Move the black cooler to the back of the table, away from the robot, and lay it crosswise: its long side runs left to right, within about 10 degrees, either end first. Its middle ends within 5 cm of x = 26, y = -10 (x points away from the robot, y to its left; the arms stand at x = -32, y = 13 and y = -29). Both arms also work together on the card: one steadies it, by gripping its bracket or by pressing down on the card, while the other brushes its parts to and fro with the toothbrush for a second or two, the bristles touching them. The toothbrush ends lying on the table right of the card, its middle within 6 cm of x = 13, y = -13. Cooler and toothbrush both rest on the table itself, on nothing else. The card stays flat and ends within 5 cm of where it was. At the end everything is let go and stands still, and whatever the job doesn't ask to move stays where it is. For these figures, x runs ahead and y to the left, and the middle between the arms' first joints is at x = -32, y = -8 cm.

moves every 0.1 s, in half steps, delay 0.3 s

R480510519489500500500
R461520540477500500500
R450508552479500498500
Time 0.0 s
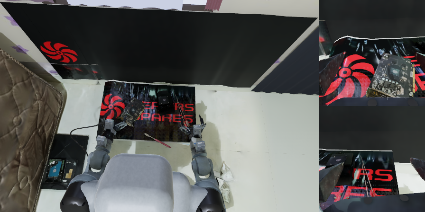C568 R550768344492527596600499508102e568745184 L445769351520527594598497480102e411745191

R450508552479500498500e506556598
R447512554477498500500e507554610
R448514553477498497500
R450514552477500500500
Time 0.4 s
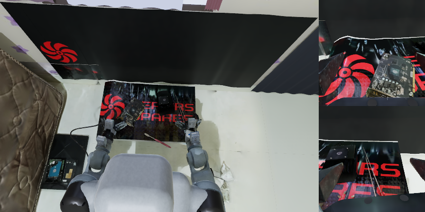C568 R542774352494545589600500507102e570752198 L445769351520527594598497480102e411745191

R454524550473496493500e650454709
R454522553475496491500e589456695
R460520556478498491500
R457524553476498495500
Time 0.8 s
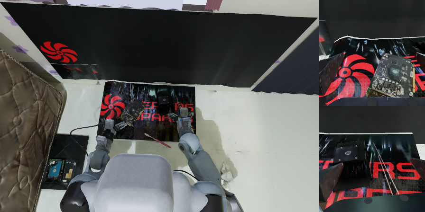C568 R531779361493561579600503507102e586753228 L445769351520527594598497480102e411745191

R461524549477500497500e495466630
R481510535490500496500
R484512527493500496500
R481522521490500498500e491482554
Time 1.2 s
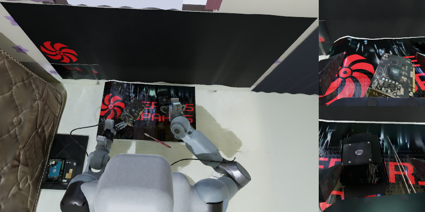C568 R522784370494575566600501508102e593747258 L445769351520527594598497480102e411745191

R480518522492500500500e498474558
R493514521493500496500
R490512515494500497500
R490510513494500500500e504474535
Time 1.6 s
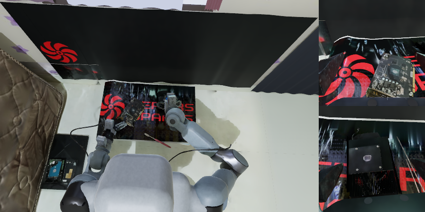C568 R519787375495578562600501508102e591743270 L445769351520527594598497480102e411745191

R493510510e512464538
R500504514497500497500
R491510508
R491508511496500499500e504472533
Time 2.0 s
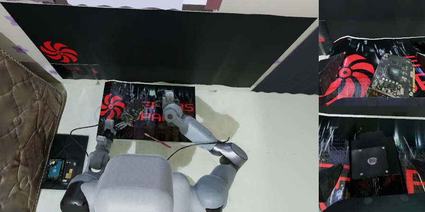C568 R517789378495581559600501507102e591739277 L445769351520527594598497480102e411745191

R496506504e508472528
R504496507
hold
hold
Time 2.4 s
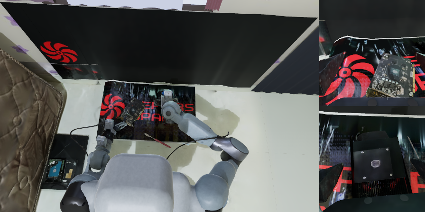C568 R515791379495582556600500508102e591736281 L445769351520527594598497480102e411745191

hold
R501510499501498499500
R503516497501496499500
R503520494500496500500e521470510
R503514497e524460519
R504508501
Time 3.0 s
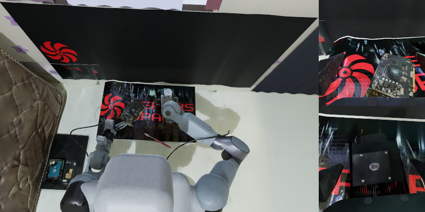C568 R515792379495582557600500509102e593733283 L445769351520527594598497480102e411745191

R500512500
R501512499e508478511
R500512497e510472516
R503508503
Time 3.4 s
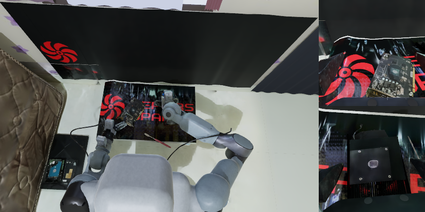C568 R516794379495582557600500510102e595729285 L445769351520527594598497480102e411745191

R500508500500498500460
R500504500500500500460
R501500501500500500460
R500500500500500500460
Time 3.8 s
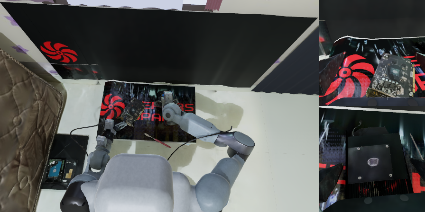C568 R515796378494582557599500510091e596727286 L445769351520527594598497480102e411745191

R500500500500500500460
R500500500500500500460
hold
hold
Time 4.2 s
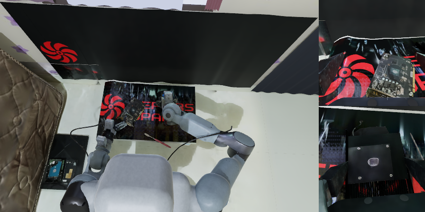C568 R515796378494582557599500510085e597726286 L445769351520527594598497480102e411745191

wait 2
R500486500500492500490
R499470501500484500490
R496464504500472500490
R490468507501464501490e537430515
R493476510501464499490e532422519
R494478514503464497490
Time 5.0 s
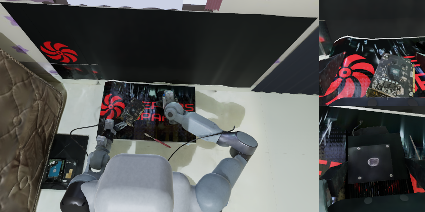C568 R515793378487583555597500522085e600721286 L445769351520527594598497480102e411745191

R490482515501464499490
R493488515500466500490
R491488517500466500490e504436527
R491492517501464499490e499428534
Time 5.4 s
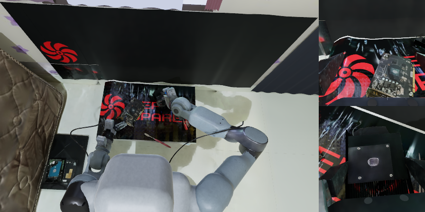C568 R512790379472582550587500549085e605709289 L445769351520527594598497480102e411745191

R494492523503464497490
R491496520500466500490
R488498520500466500490
R488498522501466499490e471450539
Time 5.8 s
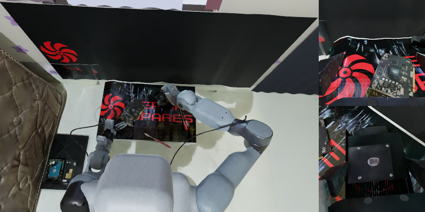C568 R508788381460582540571500571085e604699294 L445769351520527594598497480102e411745191

R487502521501464499490e464450543
R493504521503464497490
R497508520501466499490
R495510518500466500490
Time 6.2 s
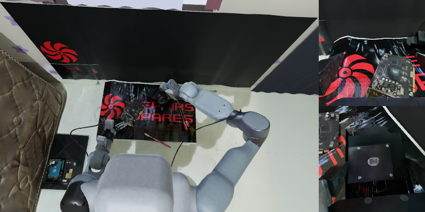C568 R504789383450582527548501587085e599692301 L445769351520527594598497480102e411745191

R497512517500466500490
R500514517501466499490
R504508516501482499490
R504508513503494500490
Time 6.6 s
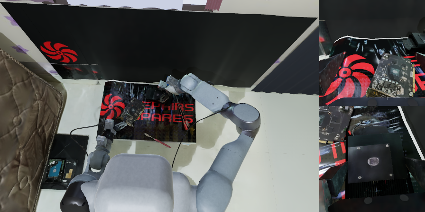C568 R502791385444582512523501597085e591690308 L445769351520527594598497480102e411745191

R501512504501492501490
R496516499499490501490
R499510501500494500490
R500508503
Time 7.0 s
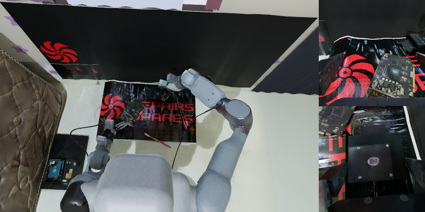C568 R502794386443582507512500599085e586691311 L445769351520527594598497480102e411745191

R499510501
R497510500
R499504499500500500517
R499502499500500500517
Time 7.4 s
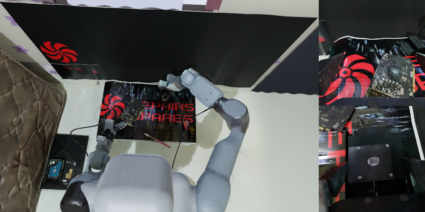C568 R502796387443582506510500600085e584692312 L445769351520527594598497480102e411745191

R499502499500500500515
R499502499500500500505
hold
hold
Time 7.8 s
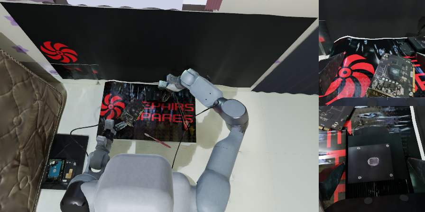C568 R502796387443582506510500600101e583692312 L445769351520527594598497480102e411745191

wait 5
R500470494 L507508507494512506489
R500440492 L513514513489524511489
R499446499 L503504514494516508492
R496458476500502503500 L504506516494516508487
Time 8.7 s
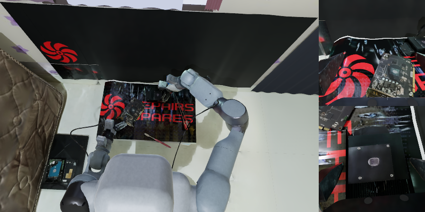C568 R502796386444582505510500600101e585691311 L447770351524529593597498476099e409745193

R499462448500506503500 L511516514490524513489
R498464458 L503506517494518511493
R488476447501502504495 L504508516493518510488
R494486436501508507495e557510453 L511514514490522510489
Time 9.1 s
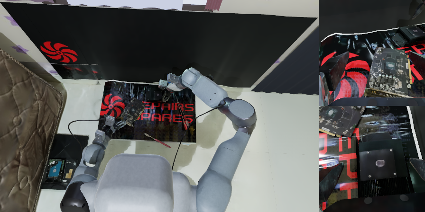C568 R504787381444582508513500599101e591687308 L449772354535538586592503461082e399746201

R498492443500506506500e550514457 L504508516493516510492e444486554
R491496439500506506487 L505512514493518510487e438480560
R493494435503508506488 L511516514490524513488
R497498439500506506491 L505512514491518508492
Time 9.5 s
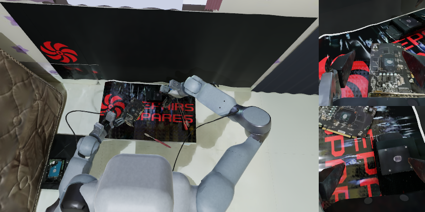C568 R504784371442581511518500598097e602686300 L450774356543545578586506449070e389745212

R492498438500506506486 L507510516491518508487
R495496435501510504488 L510518513489524511489e446468577
R497498442499506504492 L504510516493518510493e452466566
R494496439500504506485 L504516513493518510487
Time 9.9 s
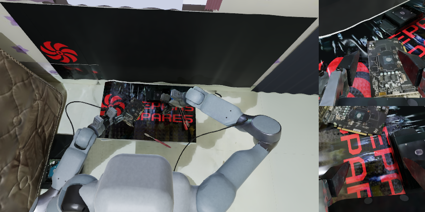C568 R503784360440579516524498597081e609687291 L453777358551553567576508436055e378741225

R500498436503510506487 L513520510489524511489
R497500439500506506492 L501514516493516510492
R494500436499506504486 L503512517493516510487e474466567
R498500435501510504487 L508518511489524511489e475460580
